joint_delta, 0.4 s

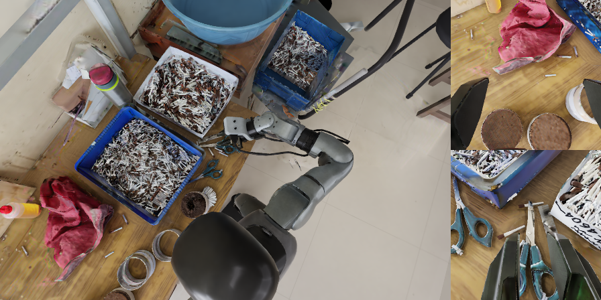R joints 9 -68 -12 -18 46 19 44, 248 -207 66, 55 60 -58, 73 -68 -1, 21. L joints 18 80 72 3 -27 60 -84, 214 365 205, 71 -34 -62, -39 -92 5, 82. Camera 92 -36 794, 16 -20 -97, -75 -66 1

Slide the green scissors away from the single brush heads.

R479492538512478517493501 L500500500500500500500501
